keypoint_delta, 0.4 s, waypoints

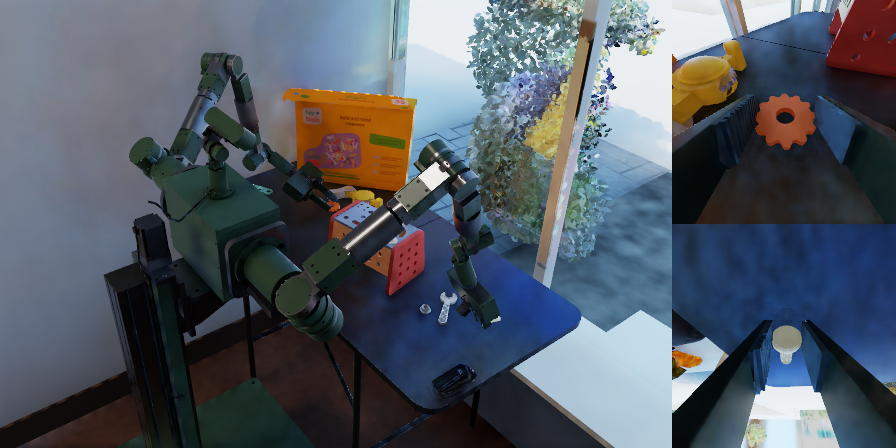R 386 1241 1367, 35 92 15, -40 1 92, 24. L -18 1244 1943, 78 50 -37, -43 0 -90, 51. Camera 1287, 0 56 83, 100 0 0

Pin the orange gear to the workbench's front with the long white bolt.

R500500500490500522510500478 L519475392443502468425513380
